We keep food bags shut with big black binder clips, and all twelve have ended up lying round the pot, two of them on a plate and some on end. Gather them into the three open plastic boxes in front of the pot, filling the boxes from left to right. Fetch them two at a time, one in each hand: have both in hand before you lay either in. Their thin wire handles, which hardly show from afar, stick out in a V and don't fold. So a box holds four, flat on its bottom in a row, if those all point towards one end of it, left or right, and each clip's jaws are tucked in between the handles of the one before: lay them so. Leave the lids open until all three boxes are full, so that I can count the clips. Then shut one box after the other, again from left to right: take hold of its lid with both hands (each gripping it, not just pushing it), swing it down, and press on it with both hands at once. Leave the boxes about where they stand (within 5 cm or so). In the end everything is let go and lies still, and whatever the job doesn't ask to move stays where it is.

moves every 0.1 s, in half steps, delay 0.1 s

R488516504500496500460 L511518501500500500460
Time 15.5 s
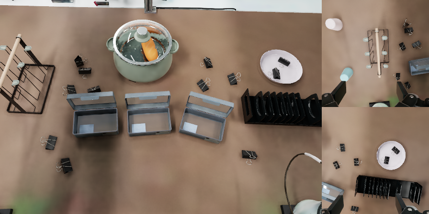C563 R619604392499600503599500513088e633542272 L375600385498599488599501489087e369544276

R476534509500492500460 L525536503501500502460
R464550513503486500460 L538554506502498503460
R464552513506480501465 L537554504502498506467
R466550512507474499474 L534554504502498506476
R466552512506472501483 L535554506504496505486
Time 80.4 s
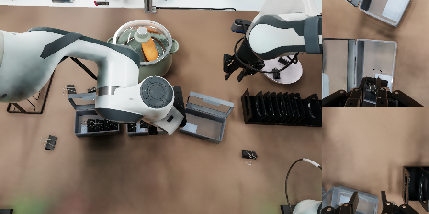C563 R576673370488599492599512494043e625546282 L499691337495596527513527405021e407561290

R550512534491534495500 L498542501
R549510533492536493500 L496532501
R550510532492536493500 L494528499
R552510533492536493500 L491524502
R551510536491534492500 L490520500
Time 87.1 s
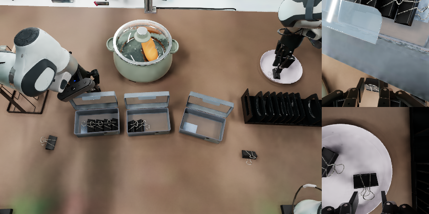C563 R635702401498595470492470405041e630572318 L444703372528595511412530462021e377559302

R498512501501500502460 L498500501501502502479
R498506501500500500469 L500500500500500500479
R498502501500500500478 L500500500500500500479
R500502500500500500480
R501504502500502500481 L502484499
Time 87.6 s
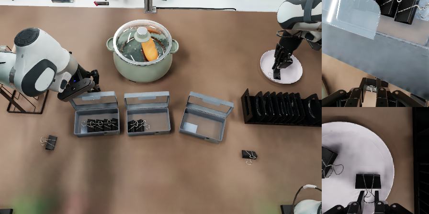C563 R634703401497596471492471405020e630573319 L443703372527595511412530463021e376559302

R501504502500502500481 L500468500
R500488500 L499444498
R498474501 L498434497
R500474500 L499456496
R500458500 L499464496
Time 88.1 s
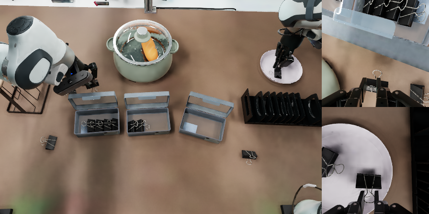C563 R634700401497596471492471405020e631572318 L444692373527595512412530463021e375554296

R502442499 L500460497
R502442499 L497466500
R500466497 L498488497
R502494499 L502508499
R501492502 L501504502
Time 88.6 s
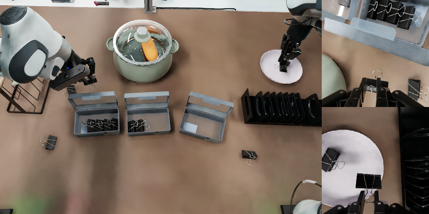C563 R634690401496596471492470405020e631567314 L443685372527596511412529463021e374551290

R501484502
R500484500
R500486500
R501492502
R502496499
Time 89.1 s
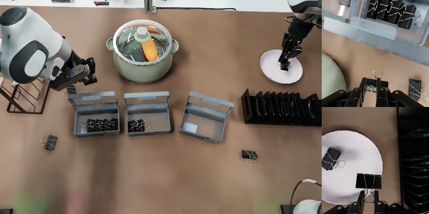C563 R634687401496596471492471405020e631566313 L443685372527595512412530463021e374551291

hold
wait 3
R481492489502496499490 L511482504498498501490
R464484477503492500490 L522464505498494501490
R452480469502484503490 L535446506498490501490
R458482469504480505490 L538444500500486503490
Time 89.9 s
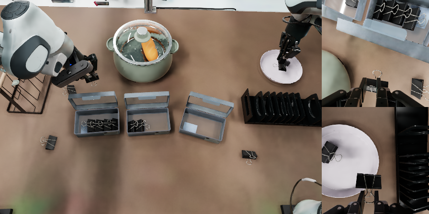C563 R628683397498596472498472404020e629562309 L448679373526596512413529459021e375550288

R471490480504482505490 L533456500498488501490
R465488474505476503490 L535458496497484502490
R458484469505466506490 L538456490497480502490
R450480466506464508490 L548454480498480504490
R455482469506464508490 L545460472498478504490
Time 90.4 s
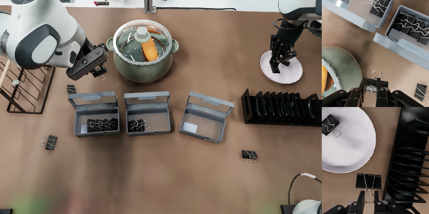C563 R618680391500597475522476406020e628556302 L458668371523596514420527447021e379547282

R458484469507464505490 L538474470500478503490
R455484469507464505490 L540478466500478503490
R454482468507462505490 L541482458500478503490
R457482468505462503490 L541486455500478503490
R455484469505464503490 L538492452500478503490
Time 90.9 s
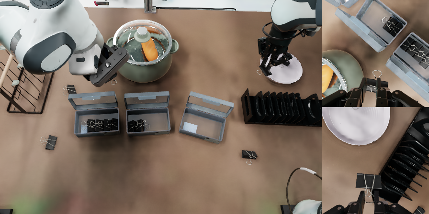C563 R606675383503598480555482419020e626550292 L469661361518597517432524431021e382545275

R452484469504464505490 L536496452500478503490
R455484469502462503490 L536498452501478502490
R455484469504462502490 L536500452501478502490
R464488477504472502490 L537504450501478502490
R478492482502480503490 L540506453501478502490
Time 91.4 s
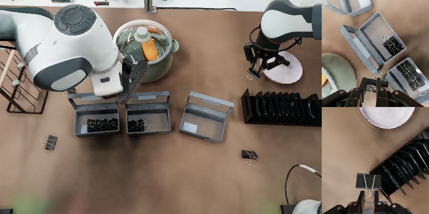C563 R593670375506599485580487442020e625547285 L479660348513597520447523418021e385545272

R486494488501484502490 L542512457501478502490
R480494488501484502490 L543518461501478502490
R479494486503484500490 L545524467503478500490
R484494490503488500490 L546528471503478500490
R493498495500494500490 L546538481503478500490
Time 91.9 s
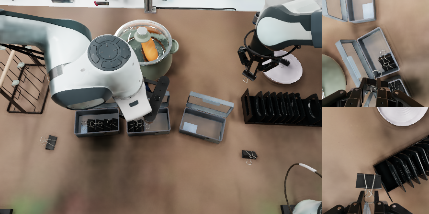C563 R588669371507599488588488455020e625545281 L490665336507597523465524409021e390547276

L548542490503478500490
L546548500503478500490
L542546502503480500490
L527528505503488500490
L521520507503486500490
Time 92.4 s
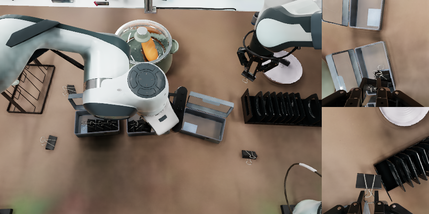C563 R588668371507599488589488456020e625545280 L501676333503597525483526405021e400555285

L517522509503482500490
L519522505503488500490
L515520503502488499490
L510512510504482499490
L509510505503488500490
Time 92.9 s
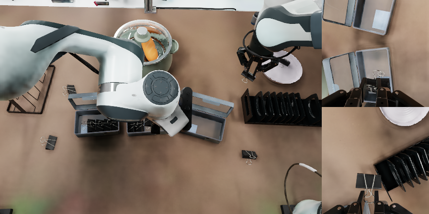C563 R588668371507599488589488456020e625545281 L505681335499596528497528404021e405559288

L511514501503490500490
L508512507502488499490
L509514505503490500490
L511514504500492500490
L509510505
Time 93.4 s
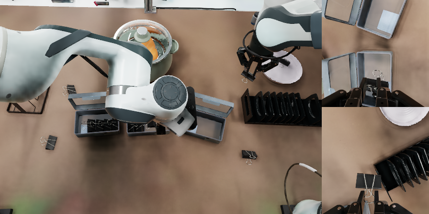C563 R588668371507599488589488456020e625545281 L507684335497596529506529405021e409562289

L508510507502496499490
L507512502
L507508499
L504502502
hold
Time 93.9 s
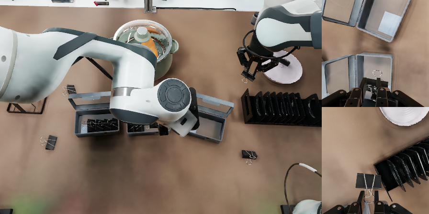C563 R588668371507599488589488456020e625545281 L508686336496595529509530405020e410564290

hold
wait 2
L501514504
L499528508
L499540511
L497538510
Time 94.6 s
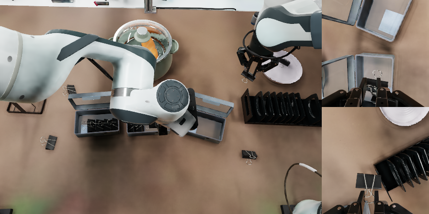C563 R588668371507599488589488456020e625545281 L508690337496596529509530405020e411566292

L497532505
L496530501
L494528499
L494526499
L492518499
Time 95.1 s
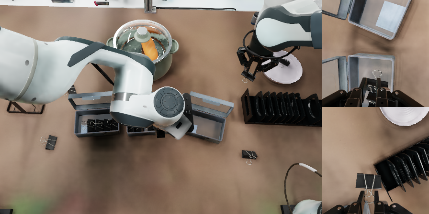C563 R588668371507599488589488456020e625545281 L506699338496596529509530405020e413569294

L489514499
L487510500
L486506501
L490502500500498500514
L494502499500498500512
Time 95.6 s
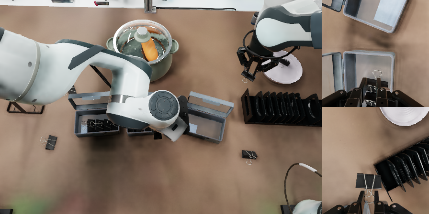C563 R588668371507599488589488456020e625545281 L504702338496595530509530405020e413570294

L499502498500500500512
L500502500500500500506
R483494488500494500490
R466488476503486500490
R453482463503474500490 L502480499
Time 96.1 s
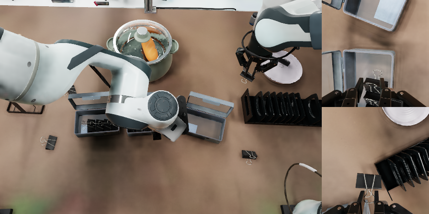C563 R585668369507599488591488459020e624545280 L503702338496595530509530405032e413569294

R456482461503466500490 L500460497
R464488467503468500490 L497436490
R469492474502472499490 L491432482
R477494480502476499490 L492442481
R470492475502472499490 L474450487498500501509
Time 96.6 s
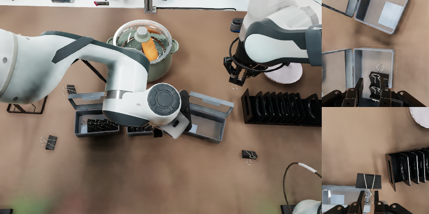C563 R574664360510599492599489488020e623543274 L504688335497595530509530405033e408562290

R462490469503466500490 L455452492496498501509
R474492477503480500490 L463470496496498501506
R478494479503480498490 L465474497493498501500
R471496477502468496490 L458476498491498502500
R451494460500462497490 L436464510488496501500
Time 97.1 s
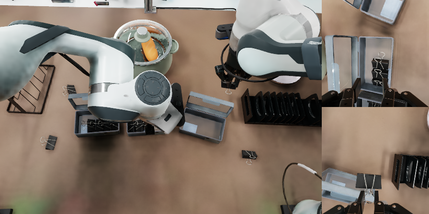C563 R565663354512599496598488516020e623543270 L494679335495597526511526404041e400555284

R455492462502462499490 L435460508487496503500
R464494470500462497490 L439474507485496504500
R460498468502462496490 L440476511487496503500
R456502466502464496490 L438480518488496501500
R454504470502464496490 L438482518487496503500
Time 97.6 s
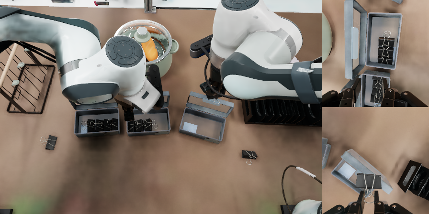C563 R552661344515599502585486550020e620543269 L478671340492599515516516403041e391549280

R453510476499464496490 L442488523487496503500
R451514480499464496490 L443492527487496503500
R452518484499462493490 L442496530487496503500
R450520486501462494490 L442498530487496503500
R449524487499464493490 L446498532487496503500
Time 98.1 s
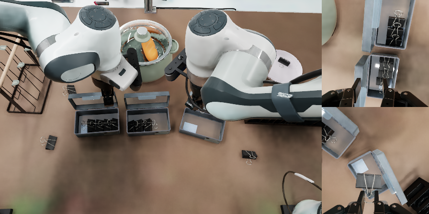C563 R540665338518598506564483575020e615544272 L464670347490599504519506402041e387548279

R453526492499464493490 L446502532487496503500
R452530494499464493490 L445504533487496503500
R453530499499464493490 L445506533488496504500
R453532502498464491490 L446506532488496504500
R453534502498462491490 L449508532487496503500
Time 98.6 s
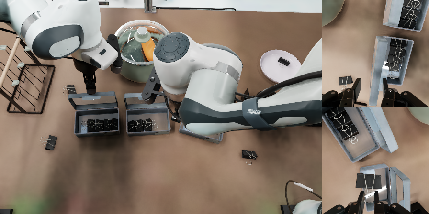C563 R528673336521597512533482593020e607549279 L448671357487599493524497403041e384549284

R461528503498462491490 L448512534487496503500
R470522504498464491490 L448514534485496504500
R477516503497464490490 L450516530485496504500
R480516503497464490490 L449516532488496504500
R482514504497466490490 L446520532488496504500
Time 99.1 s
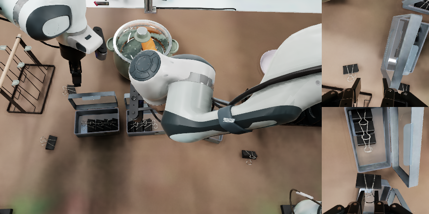C563 R519679336525596516497484599020e599555286 L434675366484597481529486405041e382553293

R482514504498466491490 L450522530488496504500
R480514503499474493490 L454524529488496504500
R482514504501484494490 L459520525490496503500
R488508504499490496490 L472512517492498503500
R494502502 L477510513492498503500
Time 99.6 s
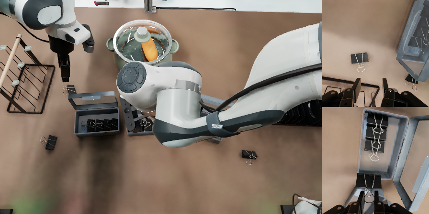C563 R514683337527594520472487595020e595559289 L421681374482594471534478408041e380560302

L480510510490498503500
L486508508491498502500
L489506509494498502500
L491504505495498504500
L488506507494498502500
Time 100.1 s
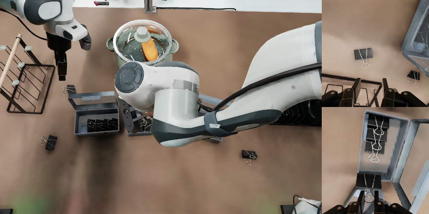C563 R514683337527594520471488595020e594560289 L417683376480592465536474411041e379563307

L494506505
L494502502
L491500502497500502500
L488504504
L491506505
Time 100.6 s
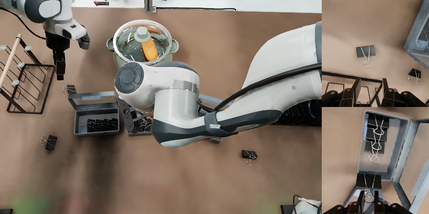C563 R514683337527594521471487595020e594560289 L414685377479590462538472412041e379566309

L496502501
hold
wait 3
R498512504
R496522508
R491528512500498500490
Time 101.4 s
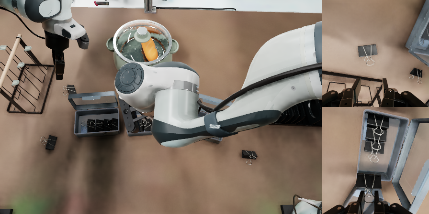C563 R514684337527594521471487595020e594560289 L414685377479590462537472412041e379566310

R488526514501496502490
R487522510
R488526504
R486526501
R484526500
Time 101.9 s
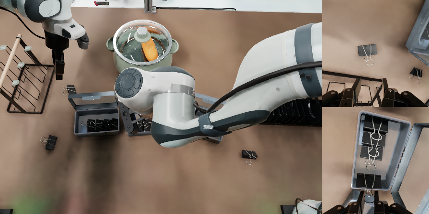C563 R512691339526594522470486594020e591564292 L414685377479590462537471412041e379566310

R488526501499500506490
R488528501499500511490
R500528503498500520490
R506526501497500525490
R508522501498500527490
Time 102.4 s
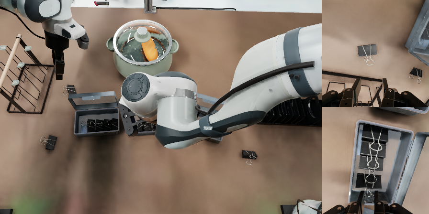C563 R509699339513597520472484595020e592565295 L414685377479590462537471412041e379566310

R506522498497500525490
R498520497497500522490
R497518500499500518490
R497508500500500510514
R499502498500500503514
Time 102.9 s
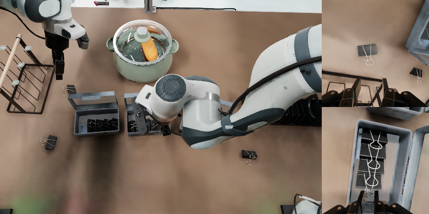C563 R510703339496598519475480595019e596563296 L414685377479590462537471412041e379566310

R499500498499500498514
R499500498499500498507
hold
hold
R500482500
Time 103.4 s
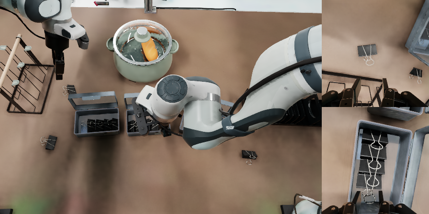C563 R510703339496598519475480595034e597562295 L414685377479590462537471412041e379566310

R499462498
R503432490
R508418478
R528436468499504498509
R547462466497510500509
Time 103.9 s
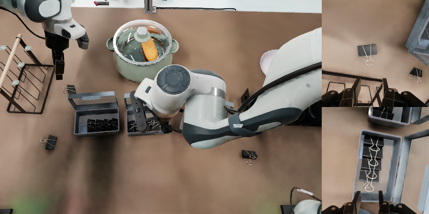C563 R510689336496598519475480595034e602556290 L414685377479590462537471412041e379566310

R558488467496522501508
R560492473496532501500
R560494473496534501500
R560496473496536501500
R561498474497536500500
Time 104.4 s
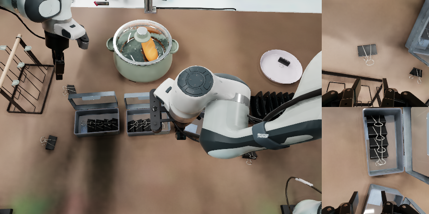C563 R526686328501599515504485599043e610548279 L414685377479590462537471412041e379566310

R560500476497536500500
R559500474497536500500
R560498476499536498500
R560498476499538498500
R560498476498538497500
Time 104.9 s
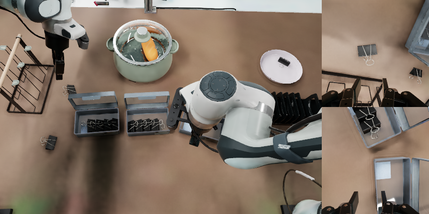C563 R541686322506599512535487593043e615544270 L414685377479590462537471412041e379566310

R560498476498536497500
R560498476500536497500
R560498476500536497500
R560500476502536496500
R558498477502538496500
